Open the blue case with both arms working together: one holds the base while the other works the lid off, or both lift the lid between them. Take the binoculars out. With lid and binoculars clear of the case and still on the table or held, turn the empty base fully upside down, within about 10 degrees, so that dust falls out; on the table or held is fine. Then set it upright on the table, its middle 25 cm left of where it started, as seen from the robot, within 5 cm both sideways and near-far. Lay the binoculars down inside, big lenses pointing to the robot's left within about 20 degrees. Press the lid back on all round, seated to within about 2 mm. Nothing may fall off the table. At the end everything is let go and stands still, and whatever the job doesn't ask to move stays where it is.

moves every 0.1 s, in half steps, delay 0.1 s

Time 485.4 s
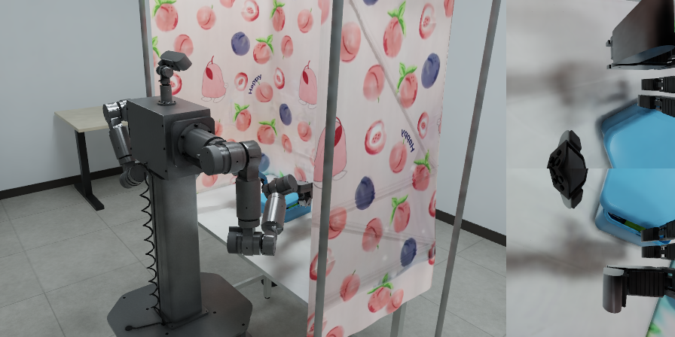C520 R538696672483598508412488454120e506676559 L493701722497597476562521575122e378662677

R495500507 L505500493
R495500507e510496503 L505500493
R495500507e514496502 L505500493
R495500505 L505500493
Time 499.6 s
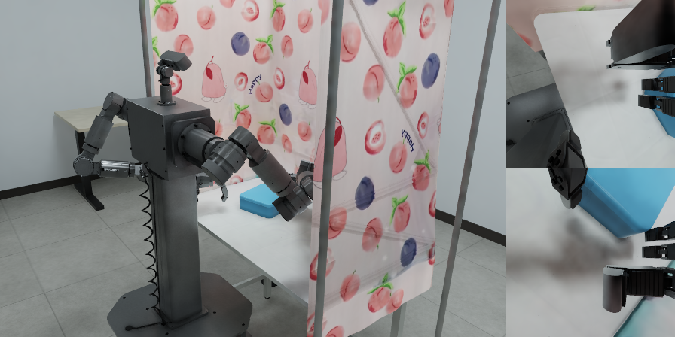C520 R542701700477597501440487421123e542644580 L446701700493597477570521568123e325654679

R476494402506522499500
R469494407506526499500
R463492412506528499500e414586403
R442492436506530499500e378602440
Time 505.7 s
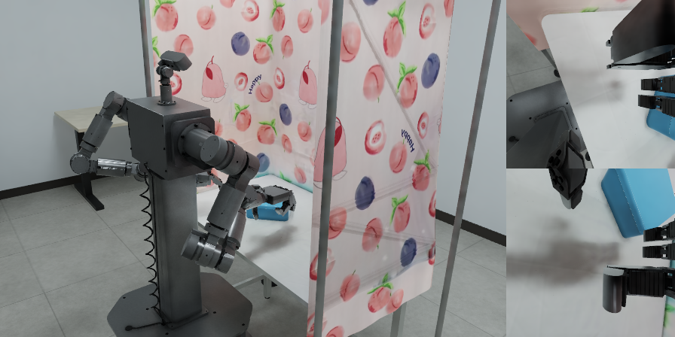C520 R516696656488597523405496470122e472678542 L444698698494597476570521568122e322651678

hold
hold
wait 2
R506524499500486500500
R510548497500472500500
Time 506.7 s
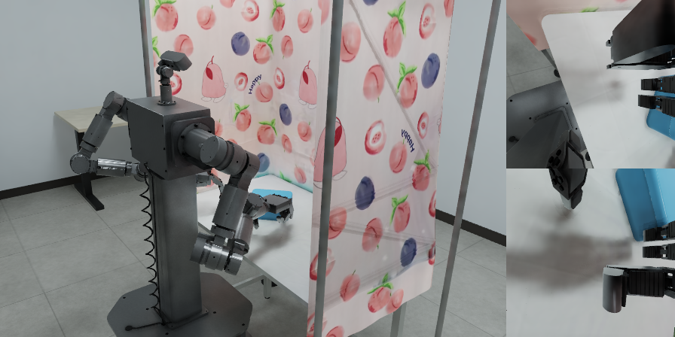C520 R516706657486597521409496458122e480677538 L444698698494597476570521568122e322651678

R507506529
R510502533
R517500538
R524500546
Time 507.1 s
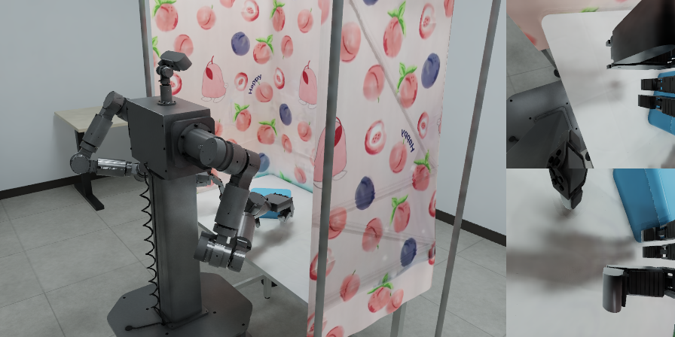C520 R518707664486597521409496458121e482679545 L444698698494597476570521568122e322651678

R526498547
R524498550
R522498550
R522498550
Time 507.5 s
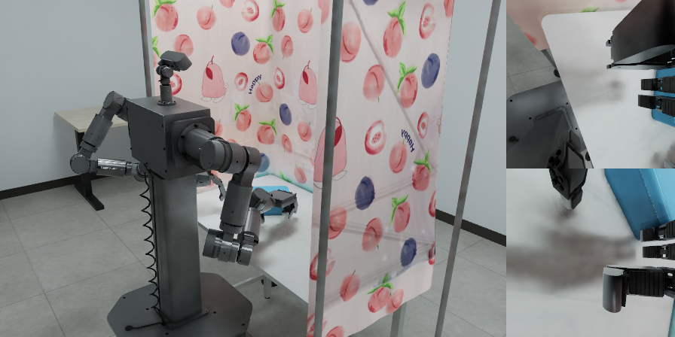C520 R523708674487597521409496458121e488680555 L444698698494597476570521568122e322651678

R518498552
R514498553
R512498551
R510496551
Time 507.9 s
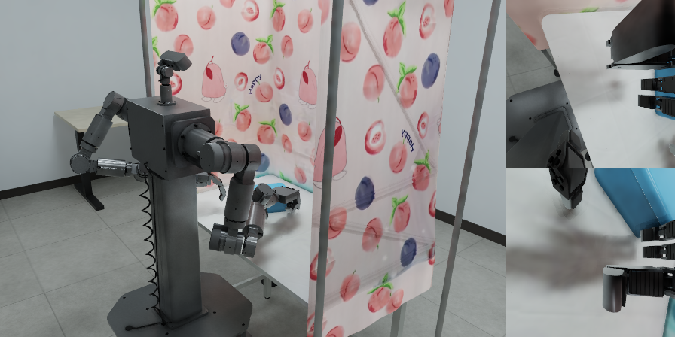C520 R527708685486597520409496458121e491679566 L444698698494597476570521568122e322651678

R509496555
R507498556
R502500552
R500498552
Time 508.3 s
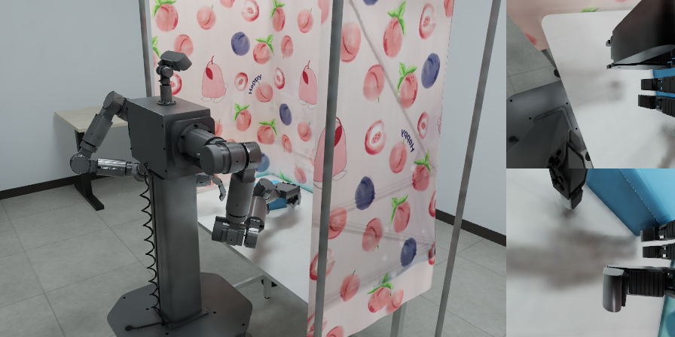C520 R529708696486597521409496458121e492677577 L444698698494597476570521568122e322651678

R500498550
R498496551
R497496543
R494500535
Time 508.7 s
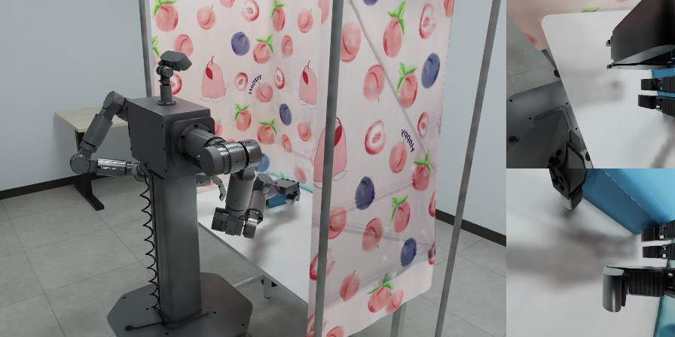C520 R528708707486597521409496458121e491674587 L444698698494597476570521568122e322651678

R496498533
R499496528
R509486493
R516478462
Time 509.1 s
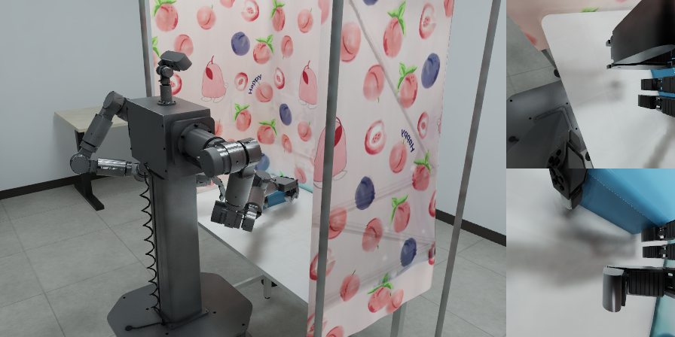C520 R528707713486597521409496458121e490672592 L444698698494597476570521568122e322651678

R496470448504502500500
R472460447504504500500
R459460446504504500500
R458458449504504500500
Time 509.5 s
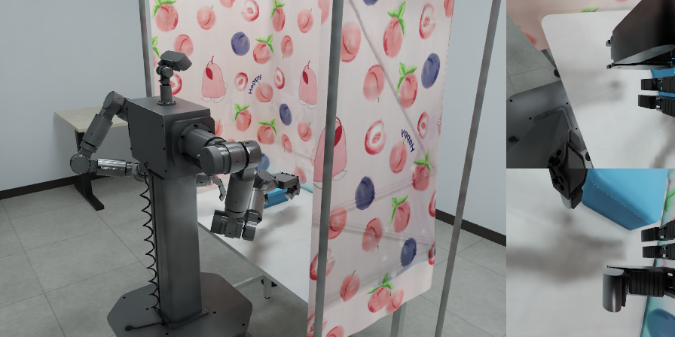C520 R527699702488596524408498460121e490676583 L444698698494597476570521568122e322651678

R474480469
R493496491e483502494
Re488500499
hold
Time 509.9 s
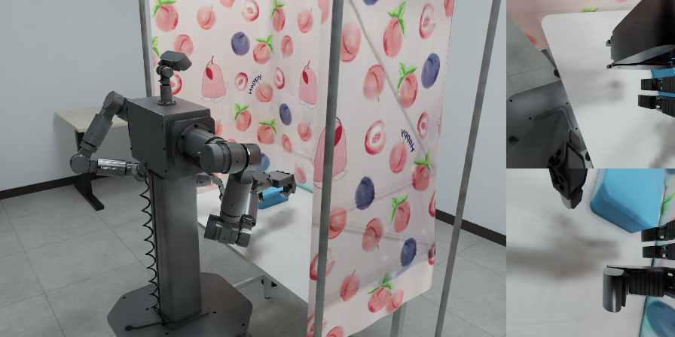C520 R522695696489596524408499461121e486678578 L444698698494597476570521568122e322651678

hold
hold
hold
hold
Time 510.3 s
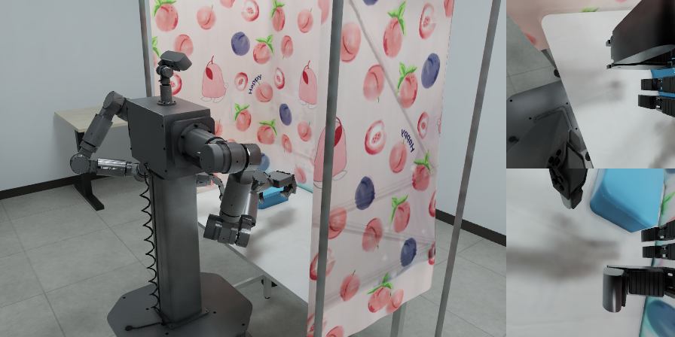C520 R523695696489596524408499461121e485678578 L444698698494597476570521568122e322651678

hold
hold
hold
hold
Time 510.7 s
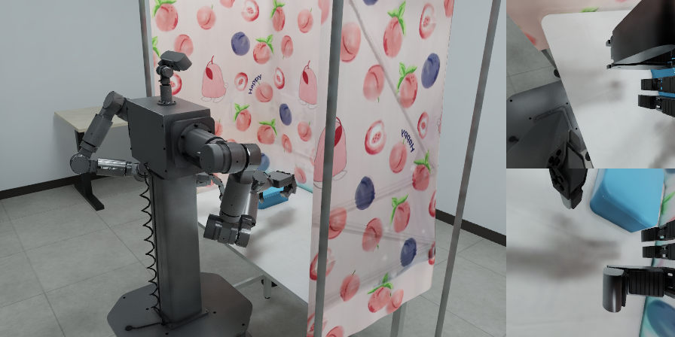C520 R523695696489596524408499461121e485678578 L444698698494597476570521568122e322651678

hold
hold
hold
hold
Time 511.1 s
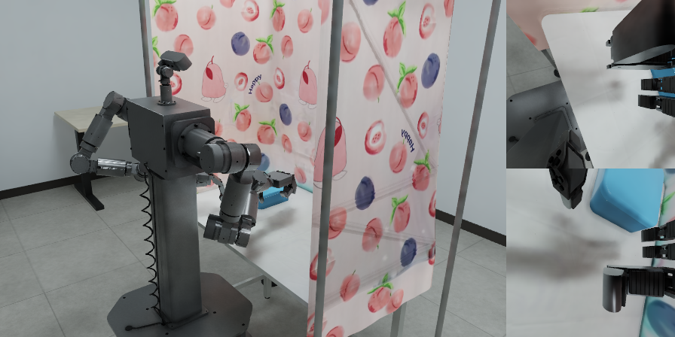C520 R523695696489596524408499461121e485678578 L444698698494597476570521568122e322651678

done
